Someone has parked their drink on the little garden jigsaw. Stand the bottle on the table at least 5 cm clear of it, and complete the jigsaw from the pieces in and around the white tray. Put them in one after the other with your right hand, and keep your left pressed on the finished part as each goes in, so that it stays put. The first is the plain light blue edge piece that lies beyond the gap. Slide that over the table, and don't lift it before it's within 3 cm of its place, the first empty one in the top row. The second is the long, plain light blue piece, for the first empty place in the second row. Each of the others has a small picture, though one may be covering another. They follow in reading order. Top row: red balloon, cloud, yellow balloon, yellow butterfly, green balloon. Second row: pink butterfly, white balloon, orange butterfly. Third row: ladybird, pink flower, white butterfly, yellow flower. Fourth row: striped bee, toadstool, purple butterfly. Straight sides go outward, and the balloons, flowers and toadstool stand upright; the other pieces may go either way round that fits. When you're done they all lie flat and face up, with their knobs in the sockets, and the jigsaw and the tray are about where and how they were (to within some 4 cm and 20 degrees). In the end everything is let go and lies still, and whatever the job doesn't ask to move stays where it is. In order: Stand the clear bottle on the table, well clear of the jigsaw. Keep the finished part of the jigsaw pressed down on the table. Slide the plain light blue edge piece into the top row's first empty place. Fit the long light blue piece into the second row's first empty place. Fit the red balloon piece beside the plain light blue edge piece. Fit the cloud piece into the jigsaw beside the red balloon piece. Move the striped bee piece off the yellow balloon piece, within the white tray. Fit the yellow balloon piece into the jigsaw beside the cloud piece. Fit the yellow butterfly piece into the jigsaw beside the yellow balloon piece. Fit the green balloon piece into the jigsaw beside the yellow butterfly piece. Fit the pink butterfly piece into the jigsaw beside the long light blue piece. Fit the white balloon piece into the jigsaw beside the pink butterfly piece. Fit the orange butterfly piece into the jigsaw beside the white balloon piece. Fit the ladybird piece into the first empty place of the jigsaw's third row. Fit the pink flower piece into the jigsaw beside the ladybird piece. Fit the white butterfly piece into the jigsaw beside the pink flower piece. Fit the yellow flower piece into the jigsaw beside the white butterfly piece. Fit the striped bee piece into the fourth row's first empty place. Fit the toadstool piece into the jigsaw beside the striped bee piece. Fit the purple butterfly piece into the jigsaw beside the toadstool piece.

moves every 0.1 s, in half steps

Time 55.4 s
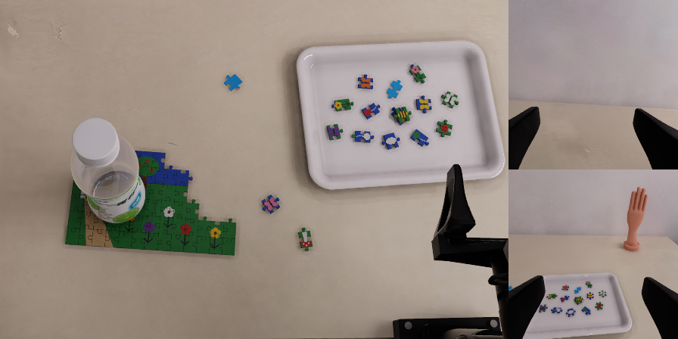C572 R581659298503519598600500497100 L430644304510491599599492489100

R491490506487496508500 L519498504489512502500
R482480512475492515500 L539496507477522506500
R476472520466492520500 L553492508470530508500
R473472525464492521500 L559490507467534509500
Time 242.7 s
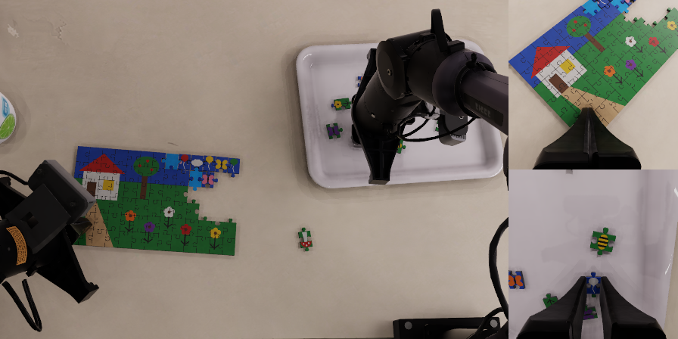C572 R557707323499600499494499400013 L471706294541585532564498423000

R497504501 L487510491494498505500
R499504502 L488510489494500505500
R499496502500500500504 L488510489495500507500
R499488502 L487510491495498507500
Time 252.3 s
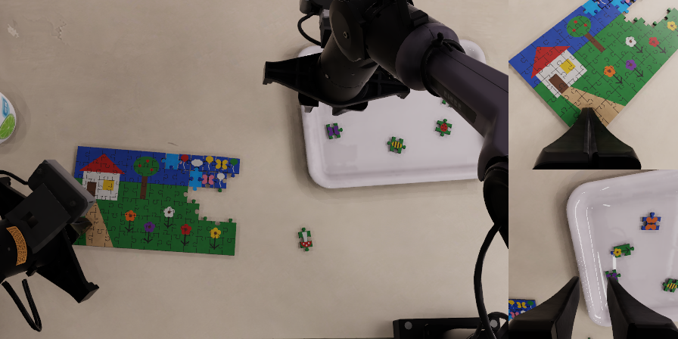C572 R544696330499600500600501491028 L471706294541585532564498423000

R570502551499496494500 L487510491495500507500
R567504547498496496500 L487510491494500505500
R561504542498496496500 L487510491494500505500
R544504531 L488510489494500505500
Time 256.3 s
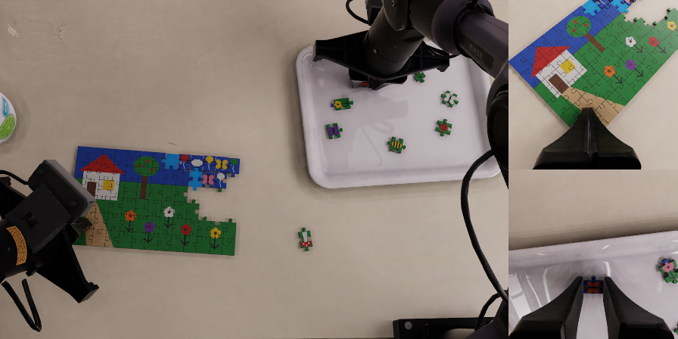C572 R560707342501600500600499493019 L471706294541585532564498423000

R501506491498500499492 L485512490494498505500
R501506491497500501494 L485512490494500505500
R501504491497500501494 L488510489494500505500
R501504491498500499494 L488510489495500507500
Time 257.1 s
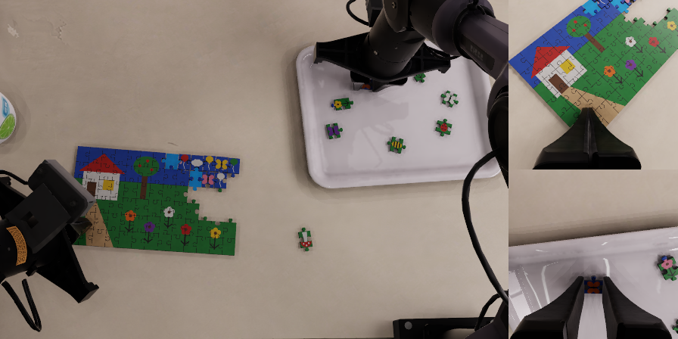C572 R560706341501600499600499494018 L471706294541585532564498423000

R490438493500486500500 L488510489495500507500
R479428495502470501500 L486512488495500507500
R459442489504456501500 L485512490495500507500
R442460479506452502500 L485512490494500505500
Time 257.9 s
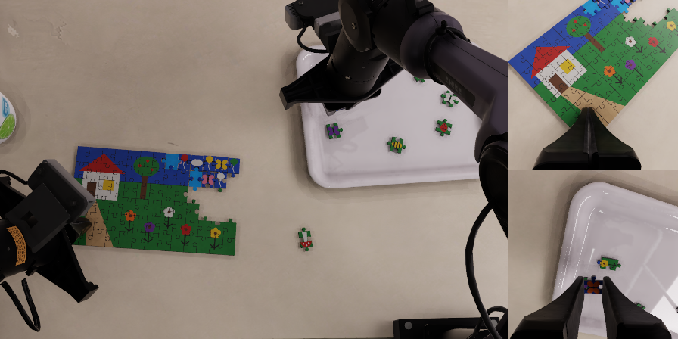C572 R547699329504600496593498536018 L471706294542585532564498423000

R422482465507452505500 L487510491495498507500
R422482465507452505500 L487510491495498507500
R421482463505454506500 L485512490495500507500
R421484463505454506500 L485512490494500505500
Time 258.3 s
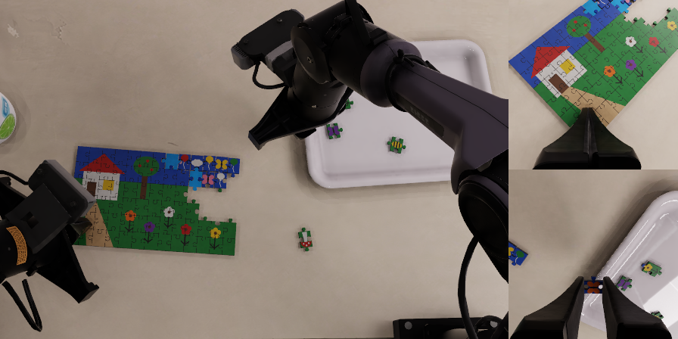C572 R536699322505600498580498560018 L471706294541585532564498423000

R420484461505454506500 L488510489494500505500
R420484461505454506500 L488510489494500505500
R418482460503454507500 L488510489495500507500
R418482460503454507500 L485512490495498507500
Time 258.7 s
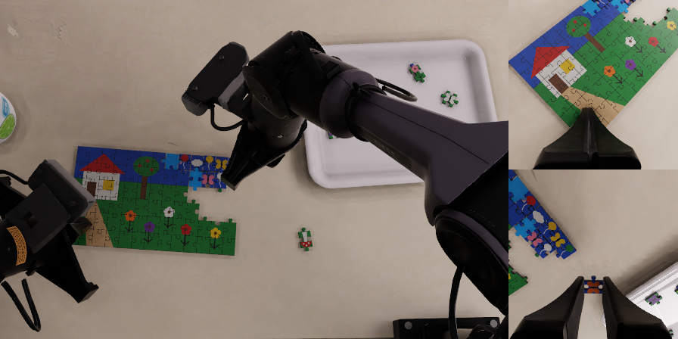C572 R525699314505600499560498580018 L471706294541585532564498423000

R417480462503452507500 L485512490495498507500
R421480467503456507500 L485510490494498505500
R440484478503468507500 L487510491494500505500
R455498484501468506500 L488512489494500505500
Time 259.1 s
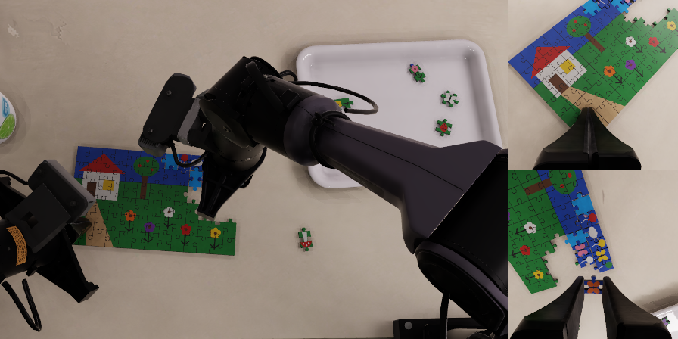C572 R516698309503600501540498592018 L471706294541585532564498423000

R463510487499466504500 L486512488495500507500
R469508493499472504500 L488510489495500507500
R477510501501474506500 L487510491495500507500
R483510507503476507500 L487510491494498505500
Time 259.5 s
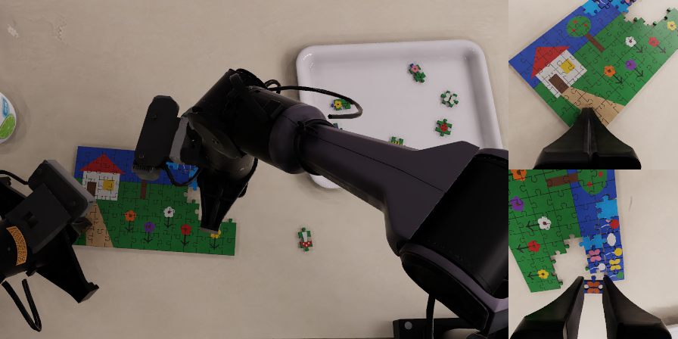C572 R514701307504600500524499597018 L471706294541585532564498423000

R487510508503476507500 L487510491494498505500
R493512507502480504500 L488510489495500507500
R494506505501488503500 L486512488495500507500
R495504507499490504500 L485512490495500507500
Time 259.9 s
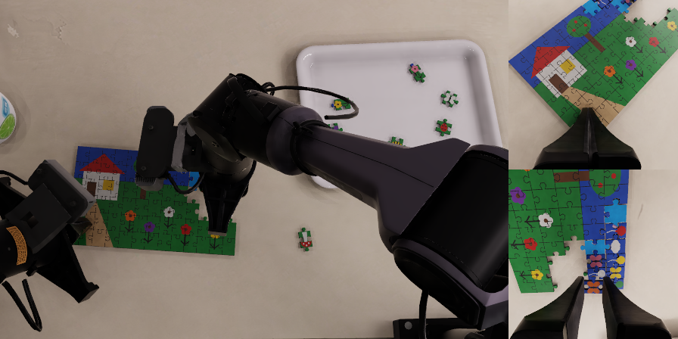C572 R514704307504600501513499599018 L471706294541585532564498423000

R499504509501488506500 L487510491494500505500
R503506509502486504500 L487510491494500505500
R500504510502492504500 L488510489494500505500
R496500509 L488512489495500507500
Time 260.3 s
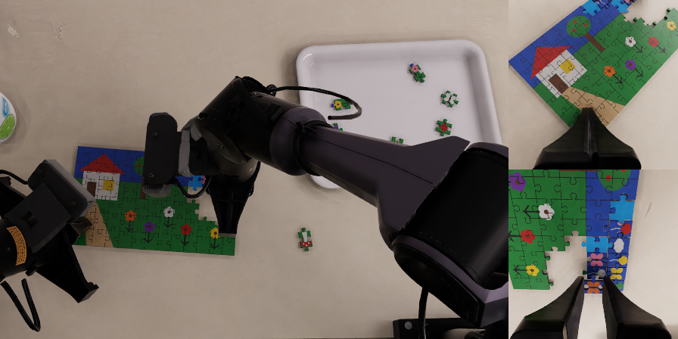C572 R515705307503600501506499600018 L471706294542585532564498423000

R494496508 L488512489495500507500
R493494507 L487510491495500507500
R493494507 L487510491495498507500
R493494507 L487510491495498507500
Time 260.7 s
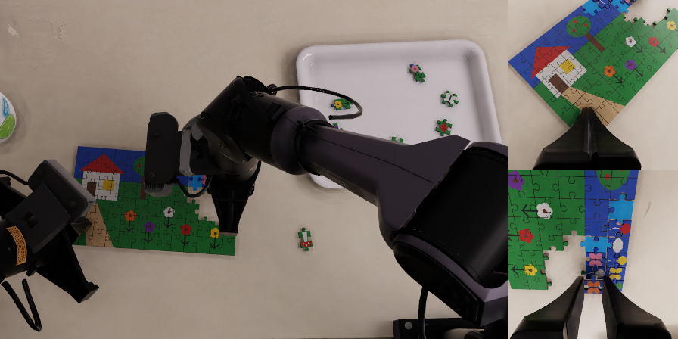C572 R515706308503600501506499600018 L471706294541585532564498423000

R494494505 L487510491495500507500
R492496504 L487510491494500505500
R492496504 L488510489494500505500
R495496504 L488510489494500505500
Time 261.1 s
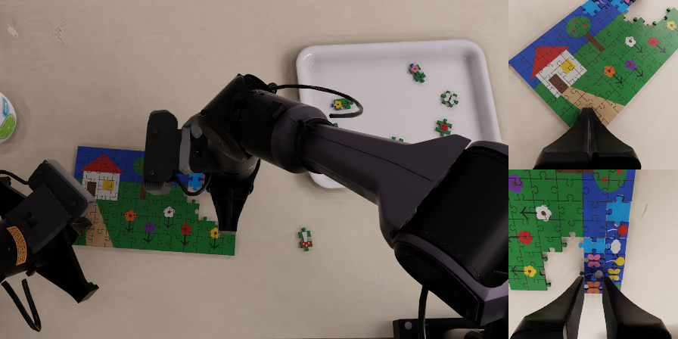C572 R515705308502600501507499600018 L471706294541585532564498423000

R496498502 L486512488495500507500
L485512490495498507500
L487510491495500507500
L487510491494500505500
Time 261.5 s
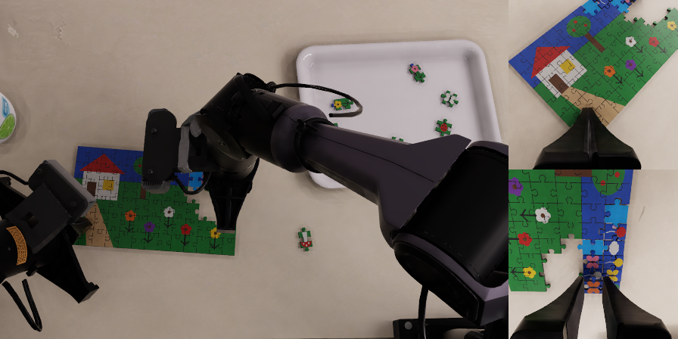C572 R514705308502600501507498600018 L471706294541585532564498423000

L487510491494498505500
L488512489494500505500
L486512488495500507500
L488510489495500507500
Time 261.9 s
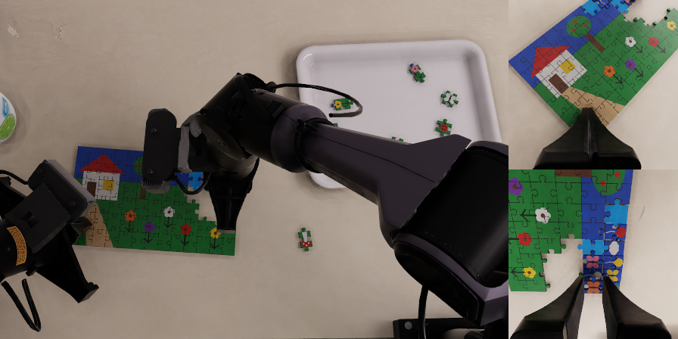C572 R514705308502600501507498600018 L471706294541585532564498423000

R504504498 L487510491495500507500
R507508497 L487510491495498507500
R512510496 L487510491494498505500
R519512494 L487510491494500505500
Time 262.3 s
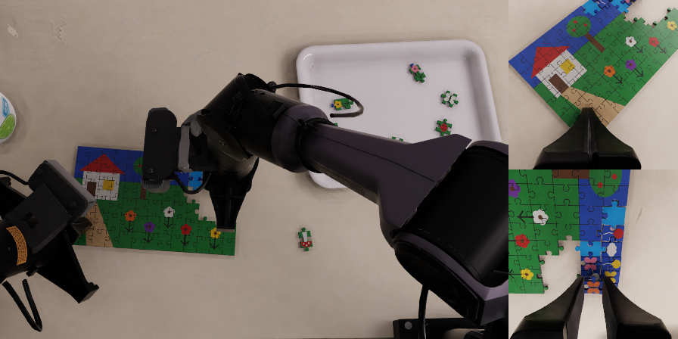C572 R514706309501600502507498600018 L471706294541585532564498423000

R520512492 L486510488494500505500
R516508491 L488512489495500507500
R510504492 L486512488495500507500
R507502493 L485510490495500507500
